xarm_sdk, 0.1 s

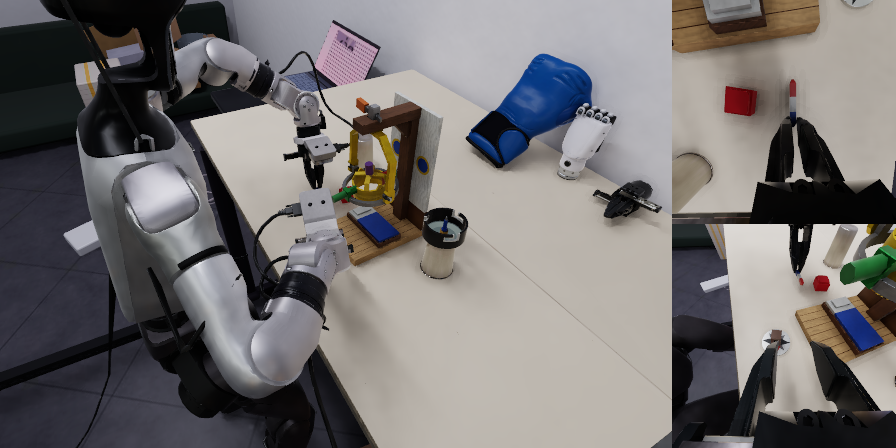R 230 -45 73, 30 78 -56, 95 -30 9, 36. L 316 148 39, -4 -34 -94, -100 9 2, 6. Camera -11 -546 585, 36 67 -65, 88 -48 -1
right.set_servo_cartesian([230.2, -44.6, 72.8, 170.8, -55.7, 79.9])
right.set_gripper_position(371)
left.set_servo_cartesian([316.0, 147.5, 39.4, 179.1, -19.8, -94.7])
left.set_gripper_position(67)

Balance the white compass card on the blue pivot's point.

right.set_servo_cartesian([219.3, -35.6, 66.4, 175.5, -58.1, 75.0])
right.set_gripper_position(369)
left.set_servo_cartesian([316.0, 147.5, 39.4, 179.0, -19.8, -94.6])
left.set_gripper_position(0)
